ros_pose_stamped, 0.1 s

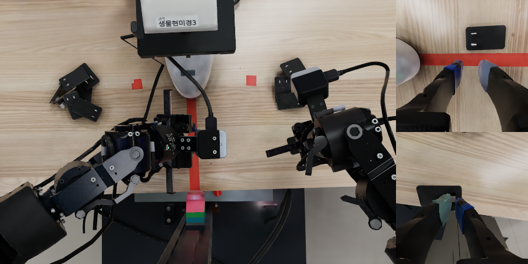R 174 -198 91, 2 -9 -100, 26 -96 9, 5. L 184 4 41, 12 -38 -92, -99 1 -14, 18. Camera 154 -29 714, 6 3 -100, -2 -100 -3
right_pose: {position: {x: 0.1743, y: -0.1984, z: 0.0907}, orientation: {x: 0.990, y: 0.132, z: 0.006, w: 0.047}}
right_gripper: {position: 0.0055}
left_pose: {position: {x: 0.1837, y: 0.0040, z: 0.0413}, orientation: {x: 0.679, y: -0.705, z: 0.183, w: 0.090}}
left_gripper: {position: 0.0180}

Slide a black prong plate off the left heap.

right_pose: {position: {x: 0.1743, y: -0.1983, z: 0.0908}, orientation: {x: 0.990, y: 0.133, z: 0.006, w: 0.047}}
right_gripper: {position: 0.0018}
left_pose: {position: {x: 0.1914, y: 0.0472, z: 0.0542}, orientation: {x: 0.644, y: -0.755, z: 0.124, w: -0.034}}
left_gripper: {position: 0.0186}
